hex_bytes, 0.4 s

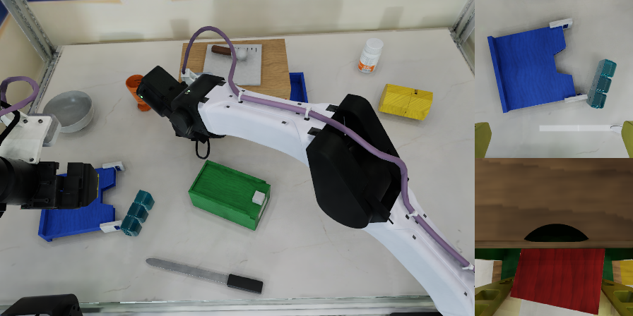R -101 569 463, -1 79 62, 100 1 0, 45. L -303 439 238, -4 91 41, 100 4 0, 93. Camera 619, -4 84 54, 100 5 0

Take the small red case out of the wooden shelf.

6E38296447EE822820FFF8058007FE800800800000
